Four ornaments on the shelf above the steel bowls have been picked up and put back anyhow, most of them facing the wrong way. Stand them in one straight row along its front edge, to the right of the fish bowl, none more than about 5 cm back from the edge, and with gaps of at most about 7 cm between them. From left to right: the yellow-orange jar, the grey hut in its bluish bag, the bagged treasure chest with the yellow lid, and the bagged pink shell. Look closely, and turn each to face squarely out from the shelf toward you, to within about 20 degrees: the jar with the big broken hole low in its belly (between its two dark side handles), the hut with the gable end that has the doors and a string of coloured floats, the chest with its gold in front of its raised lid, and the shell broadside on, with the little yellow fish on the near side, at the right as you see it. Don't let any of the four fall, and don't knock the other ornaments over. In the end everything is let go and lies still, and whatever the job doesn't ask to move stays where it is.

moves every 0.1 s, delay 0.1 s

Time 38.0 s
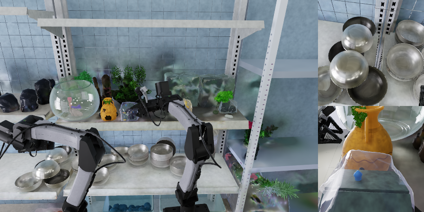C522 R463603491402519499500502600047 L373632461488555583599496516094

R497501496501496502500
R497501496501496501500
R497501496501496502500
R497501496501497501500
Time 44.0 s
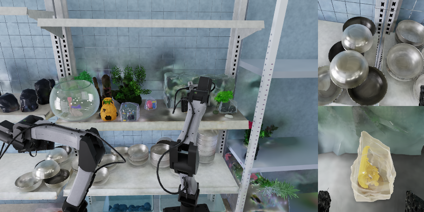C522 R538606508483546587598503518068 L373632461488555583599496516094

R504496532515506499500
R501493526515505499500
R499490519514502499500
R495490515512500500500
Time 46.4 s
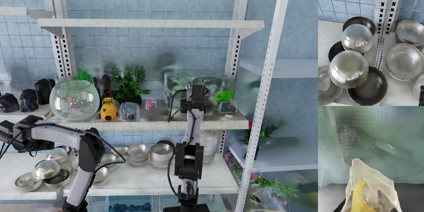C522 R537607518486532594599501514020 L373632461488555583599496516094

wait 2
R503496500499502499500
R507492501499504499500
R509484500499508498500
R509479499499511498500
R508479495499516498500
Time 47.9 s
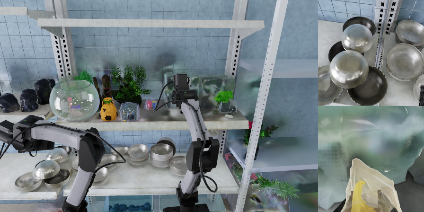C522 R535596515526534590596497474020 L373632461488555583599496516094

R513498483502534500500
R511503483503534499500
R510506483504533498500
R509511484503529498500
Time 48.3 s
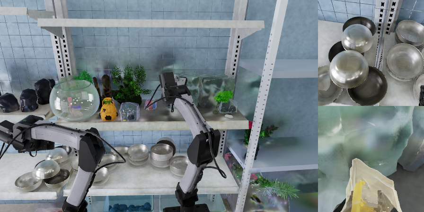C522 R532596514547533582587498451020 L373632461488555583599496516094

R510513486503525498500
R511516487503519498500
R510518488502514498500
R509518490501509498500
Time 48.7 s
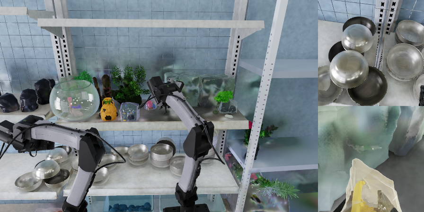C522 R531600512560532574578501437020 L373632461488555583599496516094

R507521493498506497500
R507517493498504497500
R507511493499504497500
R508505492500503497500
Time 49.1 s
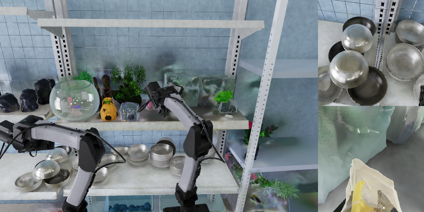C522 R531606512562533571576500435020 L373632461488555583599496516094

R509501492501503497500
R509500492500503497500
R508499493500503497500
R508499493500503497500
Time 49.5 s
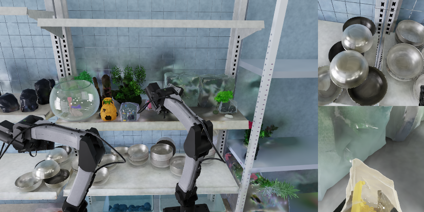C522 R531607512562533571575501434020 L373632461488555583599496516094

R508499493500502497500
R507500493499502497500
R506500494499502497500
R504500496
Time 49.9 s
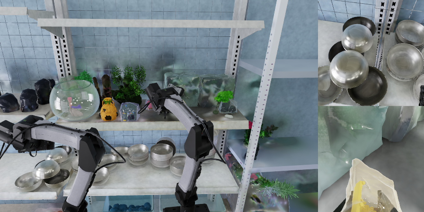C522 R532606511563532570574500433020 L373632461488555583599496516094

R502501498
hold
hold
hold
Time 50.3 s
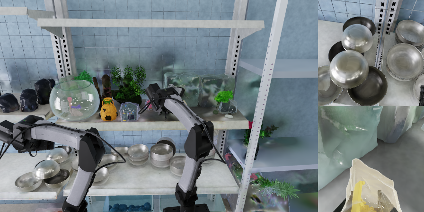C522 R533606510564532570574499432020 L373632461488555583599496516094

hold
R499501501500499500540
R500500501500499500540
R499500501500499500531
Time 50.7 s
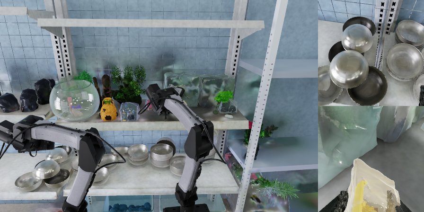C522 R533607510565532569574498432058 L373632461488555583599496516094

R499498501501500501508
R499498502
R499498502
R499498502
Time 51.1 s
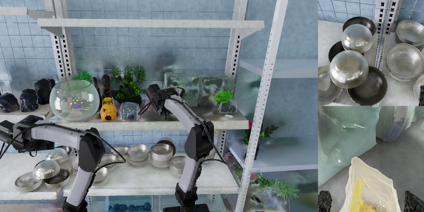C522 R533607510564532570574498433066 L373632461488555583599496516094

R499498502
R496495499501498501500
R493492496501495501500
R487488490500491501500
R484485485500488501500
R480483481499484502500
R479487478496481501500
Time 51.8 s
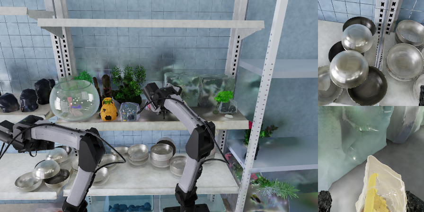C522 R527602507556530577581501441066 L373632461488555583599496516094

R474493482494477500500
R468499487493474499500
R463503494493471499511
R457505499494469499511
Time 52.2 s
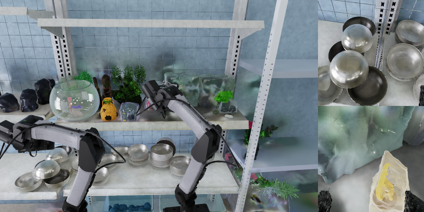C522 R519598502537532587592500461070 L373632461488555583599496516094

R452506504494467500510
R448504507494466501505
R446501510495465502500
R445499512495465503500
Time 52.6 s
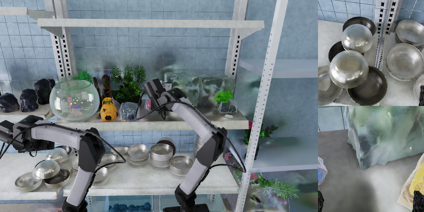C522 R508599503512536592599498488080 L373632461488555583599496516094

R450496513496469503500
R457494513497473503500
R466491513499480503500
R474490512501486502500
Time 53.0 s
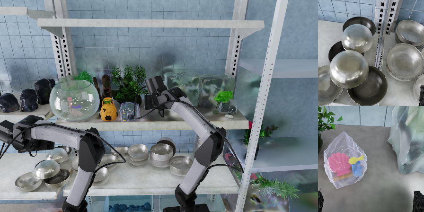C522 R499599506492541591599497510080 L373632461488555583599496516094

R482490508501490503500
R486492506501493503500
R489493505501495504500
R489494504501495504500
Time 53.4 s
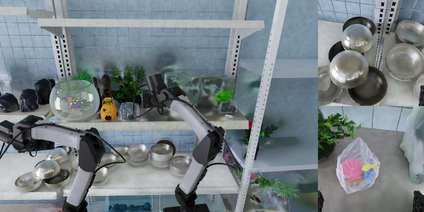C522 R497598507488541590599496515080 L373632461488555583599496516094

R490494504501496504500
R490494504501496504500
R491495504501496504500
R494496502501497503500
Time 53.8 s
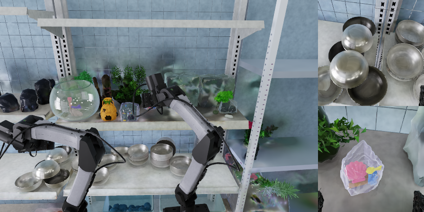C522 R495597508485541590598498517080 L373632461488555583599496516094

R496498501
R498499500
hold
hold
